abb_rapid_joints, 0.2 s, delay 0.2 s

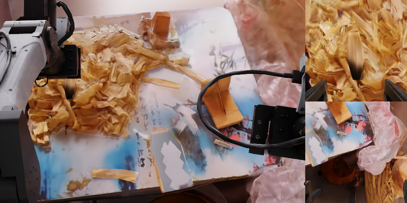R joints -12 76 97 -84 -7 -10, 275 -199 309, 47 2 -88, 0 -100 -2, 98. L joints 12 111 96 -48 0 0, 467 257 141, 43 9 -90, 20 -98 0, 61. Camera -32 -36 818, 55 9 -83, 16 -99 0
T_ROB_R: MoveAbsJ [-12.2,76.5,97.3,-83.5,-6.7,-10.4], vmax, fine, tool0;
T_ROB_R: g_MoveTo 98.2;
T_ROB_L: MoveAbsJ [11.8,111.5,95.6,-47.7,0.2,0.0], vmax, fine, tool0;
T_ROB_L: g_MoveTo 61.3;

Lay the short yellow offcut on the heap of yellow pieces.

Stop;
